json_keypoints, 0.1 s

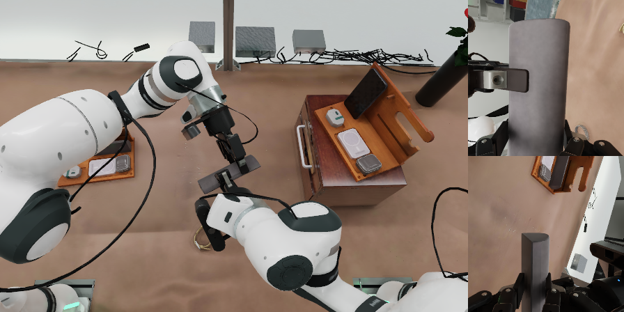R 295 18 321, 70 32 -64, 55 33 77, 29. L 327 -33 315, -76 -42 -50, 44 24 -87, 65. Camera 14 7 1021, 45 -3 -89, -1 -100 2
{"right": {"points": [211.0, -20.8, 398.1, 281.2, 9.7, 302.5, 308.0, 26.0, 339.8]}, "left": {"points": [418.1, 17.7, 374.4, 345.7, -22.5, 277.7, 308.5, -42.8, 351.4]}}

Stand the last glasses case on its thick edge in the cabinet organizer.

{"right": {"points": [212.0, -19.8, 397.2, 288.5, 15.3, 311.1, 299.8, 22.0, 326.2]}, "left": {"points": [418.6, 17.4, 373.7, 337.4, -27.4, 294.3, 317.7, -38.3, 333.4]}}
